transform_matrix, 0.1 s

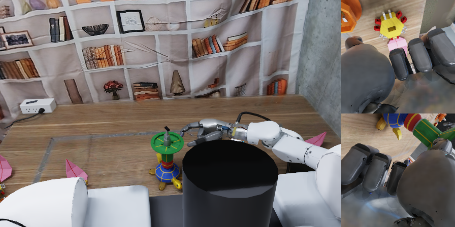R 527 -60 145, -35 86 -37, -93 -27 27, 64, tips -40 -136 230, -36 -209 230, -7 -148 128, 12 -151 122, 32 -151 116. L 457 598 79, 23 -16 -96, 86 50 13, 80, tips -53 125 234, -55 218 232, -12 147 136, 10 150 133, 29 151 125. Camera -204 71 813, 80 -8 -59, -10 -99 0
right matrix: -0.134 -0.925 -0.355 0.527 -0.439 -0.265 0.859 -0.060 -0.889 0.271 -0.370 0.145; gripper: 0.064; thumb: -0.040 -0.136 0.230; index: -0.036 -0.209 0.230; middle: -0.007 -0.148 0.128; ring: 0.012 -0.151 0.122; little: 0.032 -0.151 0.116
left matrix: -0.457 0.859 0.233 0.457 0.853 0.497 -0.158 0.598 -0.251 0.126 -0.960 0.079; gripper: 0.080; thumb: -0.053 0.125 0.234; index: -0.055 0.218 0.232; middle: -0.012 0.147 0.136; ring: 0.010 0.150 0.133; little: 0.029 0.151 0.125

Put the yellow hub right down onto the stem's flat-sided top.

right matrix: -0.134 -0.925 -0.355 0.527 -0.439 -0.266 0.858 -0.060 -0.888 0.271 -0.370 0.145; gripper: 0.066
left matrix: -0.466 0.855 0.227 0.459 0.853 0.503 -0.141 0.615 -0.235 0.128 -0.964 0.076; gripper: 0.083; thumb: -0.053 0.126 0.234; index: -0.054 0.217 0.232; ring: 0.010 0.149 0.133
